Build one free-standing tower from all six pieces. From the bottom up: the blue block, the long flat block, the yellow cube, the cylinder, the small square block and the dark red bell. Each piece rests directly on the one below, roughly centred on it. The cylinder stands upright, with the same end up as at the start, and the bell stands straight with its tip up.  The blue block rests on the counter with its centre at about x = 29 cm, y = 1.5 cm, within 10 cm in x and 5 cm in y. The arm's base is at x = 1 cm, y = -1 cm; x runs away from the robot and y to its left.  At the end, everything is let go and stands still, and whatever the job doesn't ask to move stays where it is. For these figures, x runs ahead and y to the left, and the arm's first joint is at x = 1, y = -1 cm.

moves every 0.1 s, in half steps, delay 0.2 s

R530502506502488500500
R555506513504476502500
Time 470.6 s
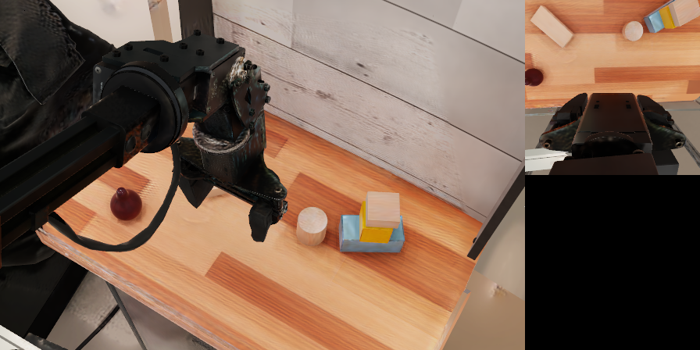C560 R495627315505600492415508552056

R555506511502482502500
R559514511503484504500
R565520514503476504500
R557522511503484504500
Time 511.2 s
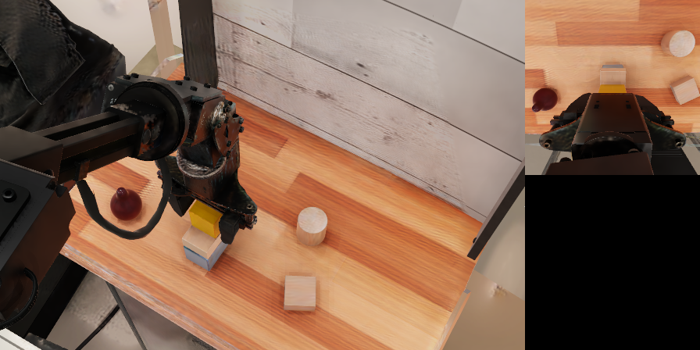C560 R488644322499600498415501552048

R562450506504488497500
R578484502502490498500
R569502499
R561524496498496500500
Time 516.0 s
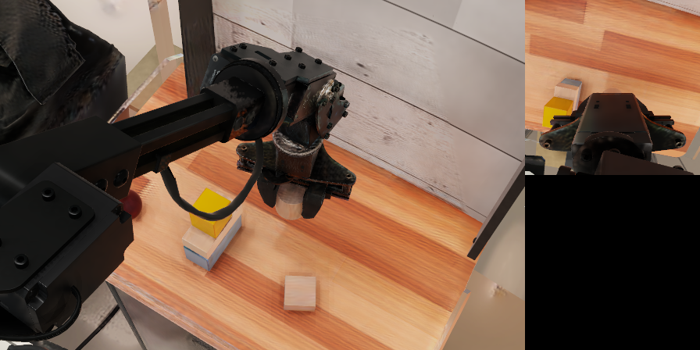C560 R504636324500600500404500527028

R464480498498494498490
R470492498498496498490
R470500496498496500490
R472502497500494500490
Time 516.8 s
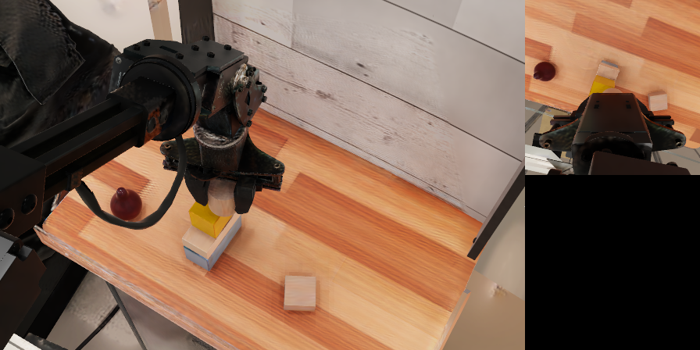C560 R492634323499600498402499521028

R486498500500498498490
R486498500
R492496503
R498494504
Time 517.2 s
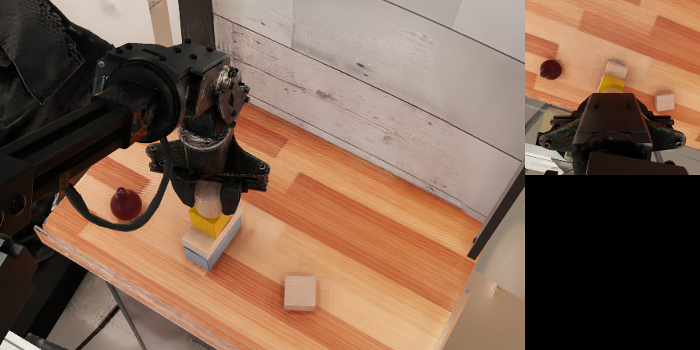C560 R489635323499600498402499520028

R500494502
R502494502
R500494504
hold
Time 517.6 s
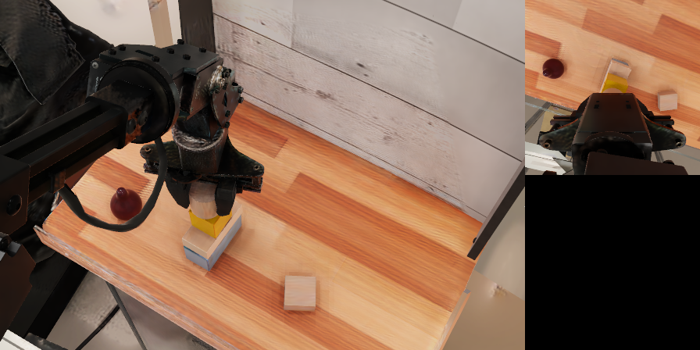C560 R488635323499600498402499520028

hold
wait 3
R506512499500498498490
R512524498
R509526495
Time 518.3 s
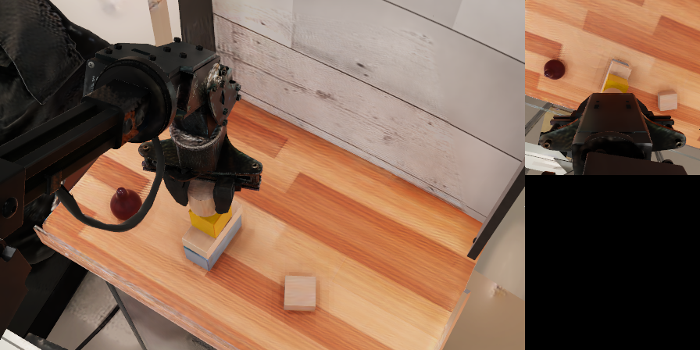C560 R488635323500600500402500519028

R503524494
R503516494498500502516
R503510494498500502516
R502506496498500502511
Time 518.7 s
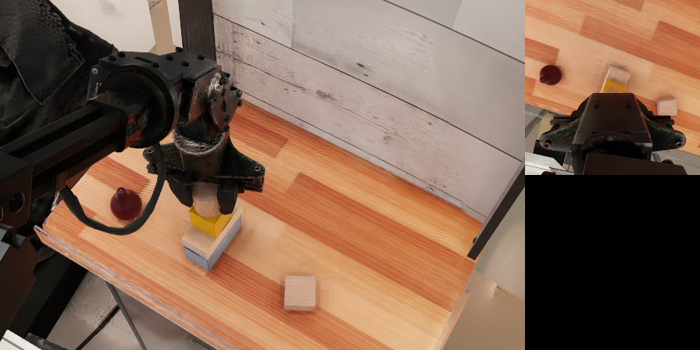C560 R489637324501600501402501519032

R502506496
R500506496
R500506496
R500504498
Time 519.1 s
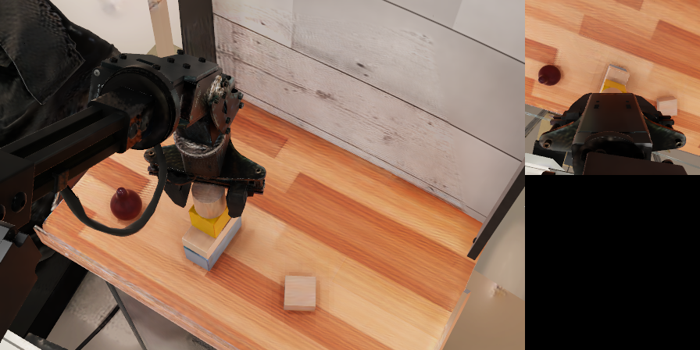C560 R489638323501600501402501520043

R500474498498498502509
R500442498500500500509
R505412495500498500506
R512390498504494499500
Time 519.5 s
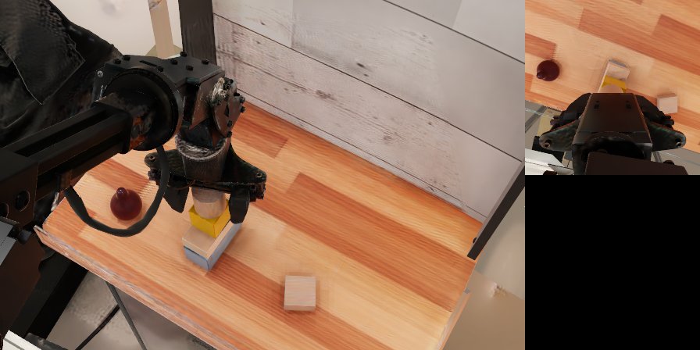C560 R489635322499600497402500519051

R535436480504492499500
R555488467504492499500
R551510464
R542528467500500498500
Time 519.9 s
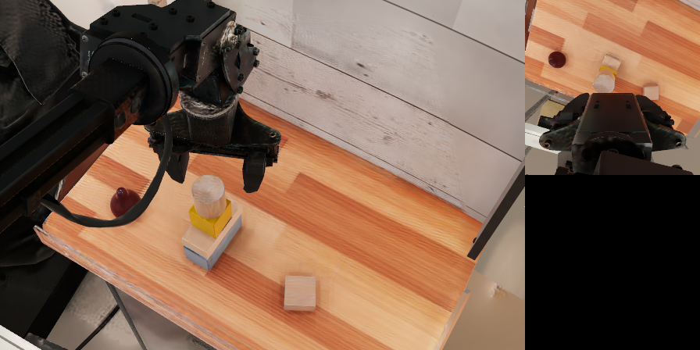C560 R494623319500600499401500512052

R540546471
R538552469498498500500
R534558470498496502500
R531560476
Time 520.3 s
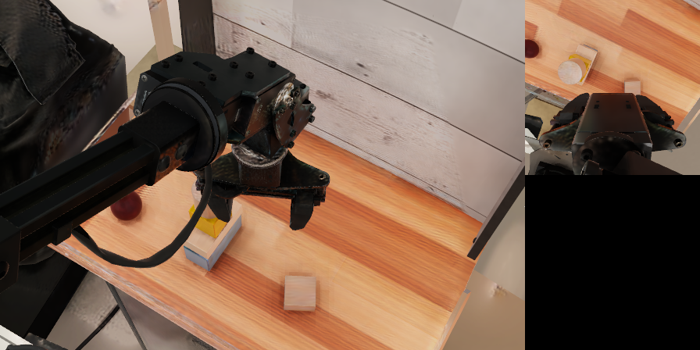C560 R503630314501600501401501510052

R525558477498498502500
R516538484
R507532491
R507534495500498500500
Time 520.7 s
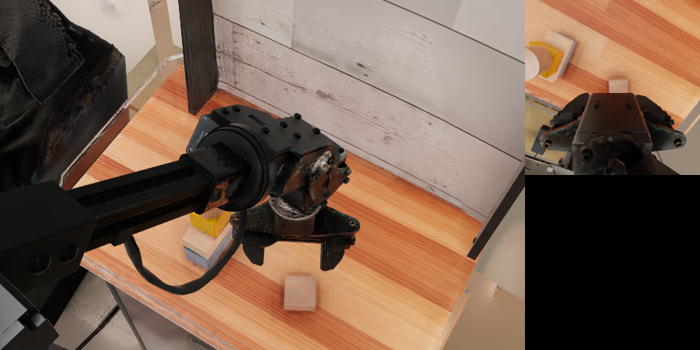C560 R508640310501600500400501507052

R503534492
R503528494498498502500
R500522498
R500518496
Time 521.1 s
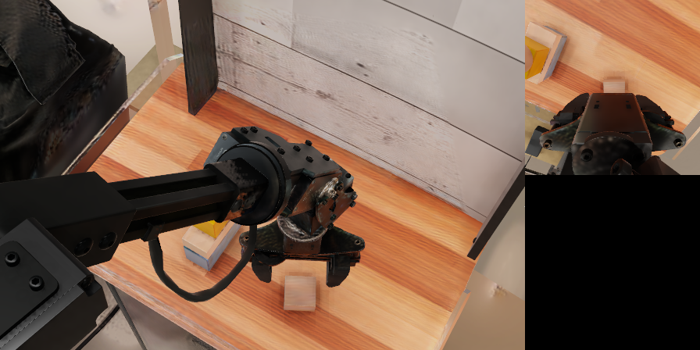C560 R509646309502600500400502505052

R500516496
R502514498500498500500
R502516498
R502514498
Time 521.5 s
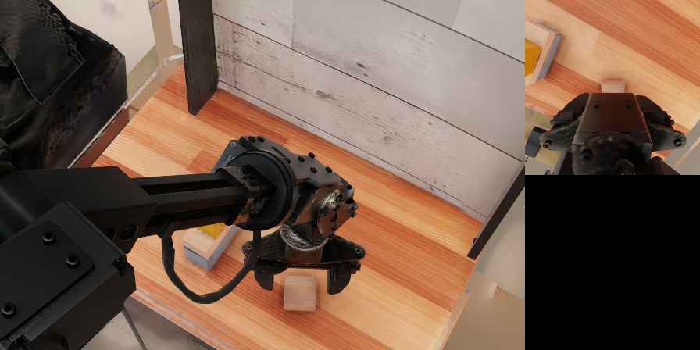C560 R510649309502600500400502504052

R500508498
hold
hold
hold
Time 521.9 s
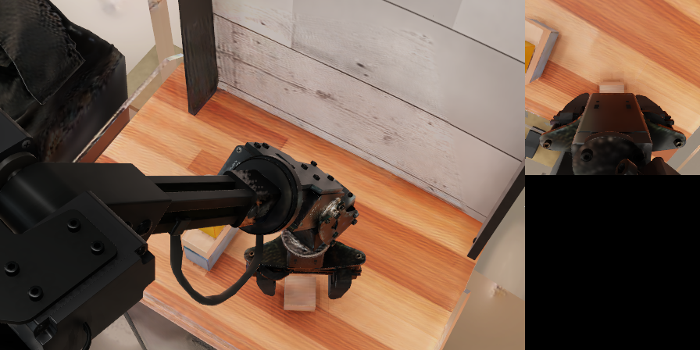C560 R510651308501600500400501504052

hold
R500518500
R500534500
R498532498
R498522498
R498510500500500502468
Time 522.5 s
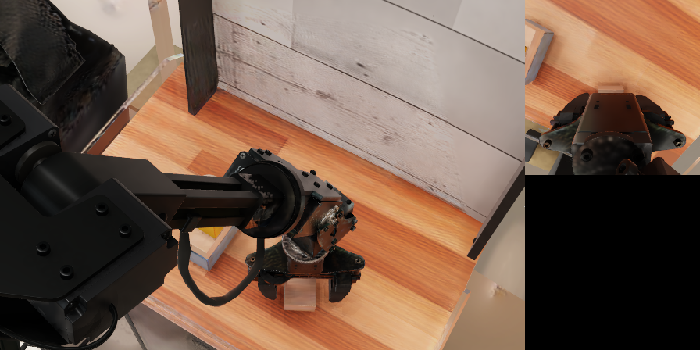C560 R510655308502600500400502503052

R498504500500500502468
R498502502500502502480
R500500502502502502492
R500500502502502500493
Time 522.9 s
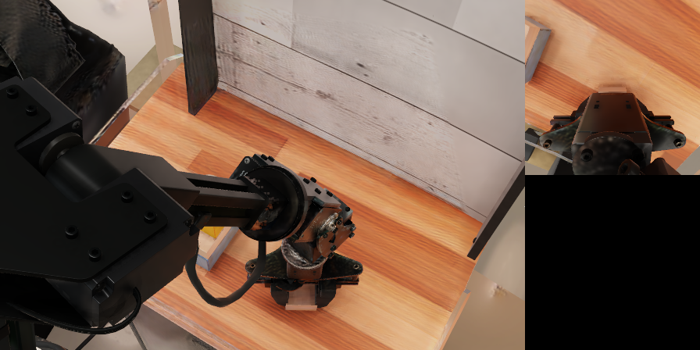C560 R510656308502600500400502502028

R498502500500502500493
R500478502
R500456500
R494420503500514500490
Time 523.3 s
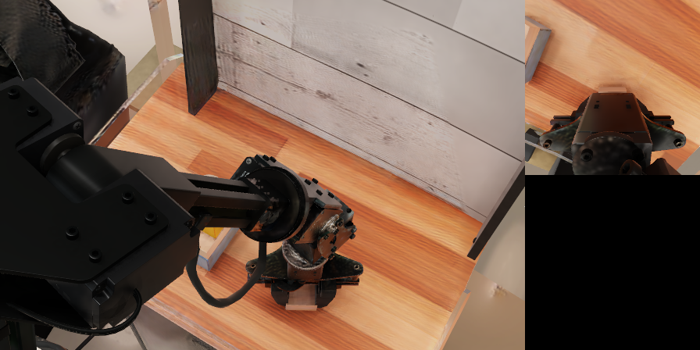C560 R510656308501600500400501502028

R493390509502530498490
R483380524505534495490
R469382534505532495490
R444406547503530494490
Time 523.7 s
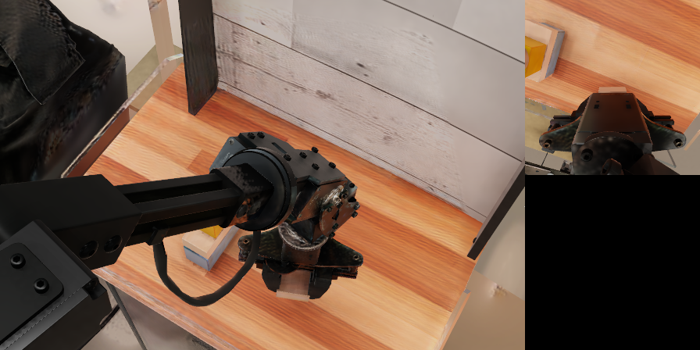C560 R507640308497600498403498523028

R428424558503530494490
R436462546500516496490
R458488533502506496490
R473504519500506498490
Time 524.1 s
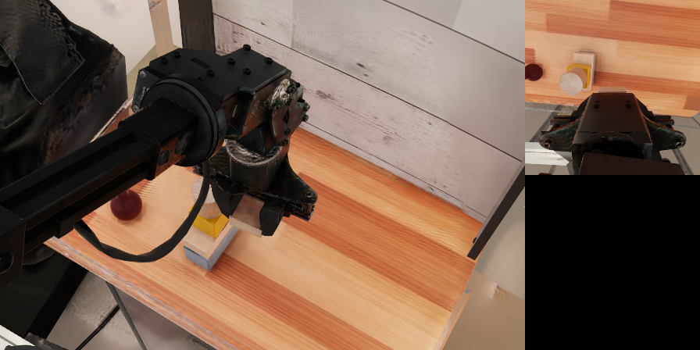C560 R496626318499600499410499544028

R478504513498506498490
R482504512500506498490
R486504512
R489504511500504498490
